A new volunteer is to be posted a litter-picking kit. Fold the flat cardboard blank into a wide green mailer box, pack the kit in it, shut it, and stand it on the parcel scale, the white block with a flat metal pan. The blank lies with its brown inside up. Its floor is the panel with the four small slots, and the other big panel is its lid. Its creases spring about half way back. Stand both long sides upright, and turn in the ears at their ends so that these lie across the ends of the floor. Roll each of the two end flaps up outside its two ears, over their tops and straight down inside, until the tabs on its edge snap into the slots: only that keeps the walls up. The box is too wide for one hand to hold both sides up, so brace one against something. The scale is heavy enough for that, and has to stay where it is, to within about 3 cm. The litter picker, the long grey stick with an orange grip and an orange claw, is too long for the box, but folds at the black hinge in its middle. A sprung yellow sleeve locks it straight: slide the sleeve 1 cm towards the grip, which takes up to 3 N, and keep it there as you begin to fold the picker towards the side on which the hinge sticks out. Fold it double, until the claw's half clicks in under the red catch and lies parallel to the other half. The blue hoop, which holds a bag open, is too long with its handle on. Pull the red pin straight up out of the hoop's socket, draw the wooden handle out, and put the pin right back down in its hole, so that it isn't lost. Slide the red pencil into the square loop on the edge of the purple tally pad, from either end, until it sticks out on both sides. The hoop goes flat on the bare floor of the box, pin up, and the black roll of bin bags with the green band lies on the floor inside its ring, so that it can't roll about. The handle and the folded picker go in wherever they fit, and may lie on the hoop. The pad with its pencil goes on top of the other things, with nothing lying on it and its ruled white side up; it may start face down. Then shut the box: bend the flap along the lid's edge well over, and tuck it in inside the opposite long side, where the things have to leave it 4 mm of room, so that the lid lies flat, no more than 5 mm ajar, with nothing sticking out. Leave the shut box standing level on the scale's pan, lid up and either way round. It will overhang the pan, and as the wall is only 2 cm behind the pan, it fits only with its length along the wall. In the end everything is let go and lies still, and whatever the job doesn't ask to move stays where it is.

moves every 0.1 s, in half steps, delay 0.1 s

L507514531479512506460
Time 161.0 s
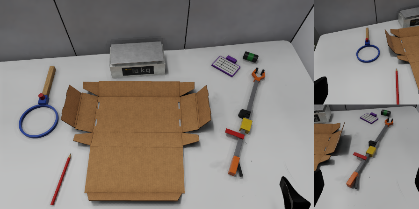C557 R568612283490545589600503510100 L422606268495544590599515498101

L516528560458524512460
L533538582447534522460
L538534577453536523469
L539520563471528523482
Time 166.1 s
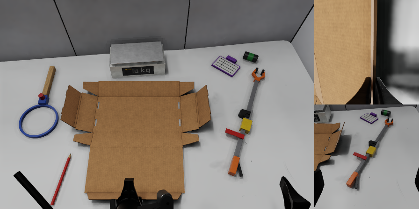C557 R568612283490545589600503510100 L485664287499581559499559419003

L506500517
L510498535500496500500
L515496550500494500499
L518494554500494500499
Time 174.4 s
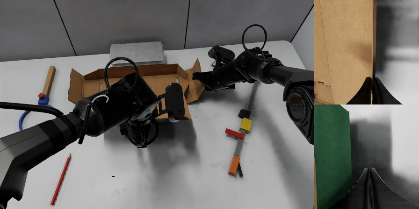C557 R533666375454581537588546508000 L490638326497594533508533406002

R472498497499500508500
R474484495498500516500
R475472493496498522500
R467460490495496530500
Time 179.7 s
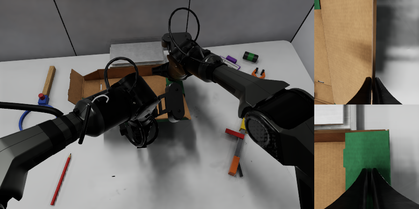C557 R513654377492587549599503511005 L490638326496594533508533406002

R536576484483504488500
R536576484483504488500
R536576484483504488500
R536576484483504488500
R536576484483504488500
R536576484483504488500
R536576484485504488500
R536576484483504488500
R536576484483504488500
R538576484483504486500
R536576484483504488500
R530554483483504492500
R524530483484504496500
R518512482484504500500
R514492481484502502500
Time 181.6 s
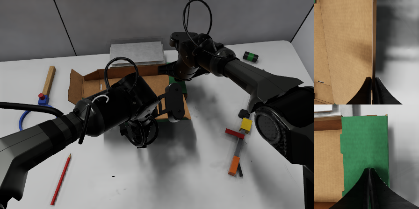C557 R516653373486591539599512509000 L490638326496594533508533406002

R572500518502500557500 L500500496
R570514520504500553500 L501500492
R544520517506500539500 L501500490
R521524514509500525500 L502500486
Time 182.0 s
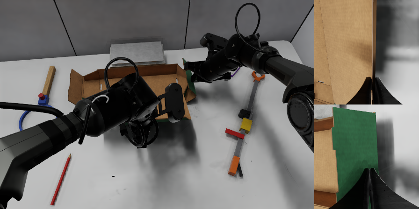C557 R529654374456583534589545507000 L490639326496594533508533406002

R507532513506500517500 L502500486
R501540508505500513500 L499500488
R481520506502502518500 L499498490
R464504500500502522500 L499498490
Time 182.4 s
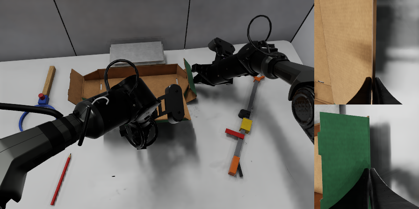C557 R530658375446576536583555508000 L490639326496594534508534406002

R464500496500500516500 L499498490
R472504495499500508500 L499498490
R481510492 L499498492
R487512491 L501498492
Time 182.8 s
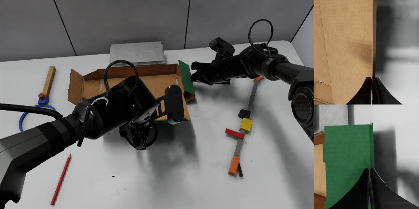C557 R528657376441571539578562507000 L490639326496594534508534406002

R487512491 L501498494
R487512493 L500498496
R489512493
R491512493
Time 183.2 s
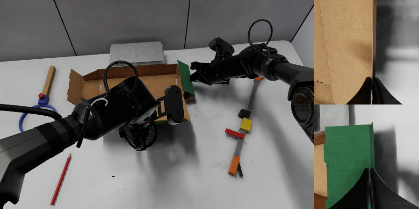C557 R527657376441571539578562507000 L489639325496594534508534406002

R491512491
R491512493
R493512493
R495510493
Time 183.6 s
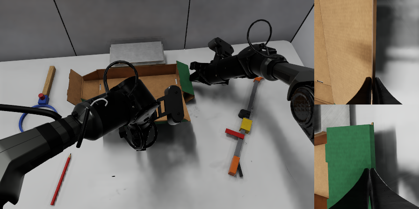C557 R527657376441571539578562507000 L489639325496594534508534406002

R495510493
R507496493
R519482494
R513486493498498500540
R505488494498498500540
R500494498500498500540
R496502500500498500528
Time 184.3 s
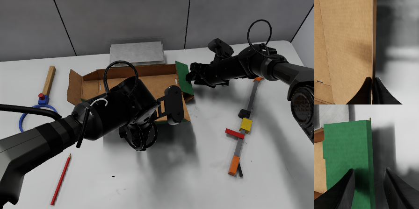C557 R526657375440571537578562506038 L489639325496594534508534406002

R488502501502500500514
R482498502
R473492503
R473488505
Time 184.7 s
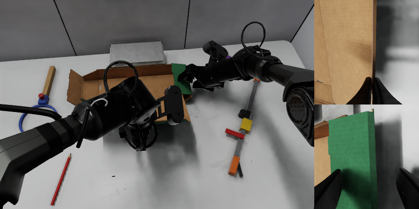C557 R523658374439571535578563507059 L489639325496594534508534406002

R479486510504504498495
R485482512504506498495
R490480517507506495500
R492480519507504491500
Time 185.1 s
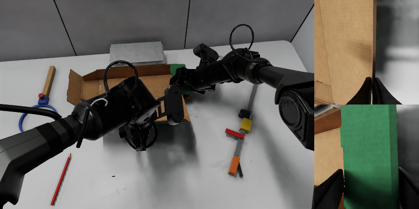C557 R516659372439572533578563507055 L489639325496594533508534406002

R492482517509504477495
R492484517510504465495
R496488518512504449492
R500490518513504439493
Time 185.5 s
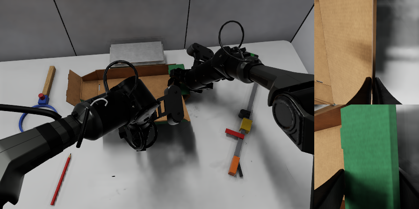C557 R515661372451580534586550507051 L489639325496594533509533406002

R502486518513502455495
R504482517511502477500
R508480517509502493500
R508480517508502499500
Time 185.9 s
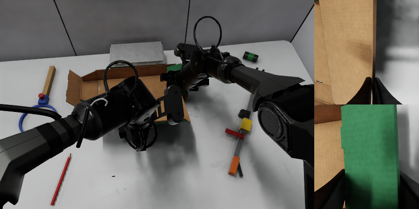C557 R514662372470588536595529508047 L489639325496594533509533406002

R506480517506502501500
R506478517506502501500
R506480517506502501500
R506482515506502501500
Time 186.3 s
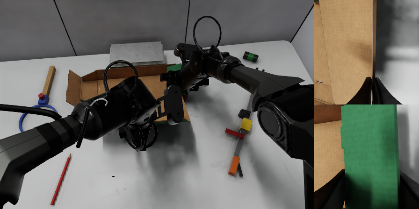C557 R514662372471589536596528508047 L489639325496594533509533406002

R506482515506502501500
R504482515506502501500
R503484512506502501500
R501484510506500503500
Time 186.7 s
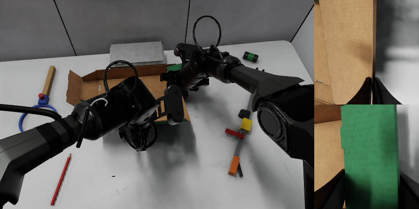C557 R514662372471589536596528508047 L489639325496594533509533406002

R499486510506500503500
R499486510
R499486510
R499488510
R499488508
R499488508
R497486508504498504511
R495482508503498508511
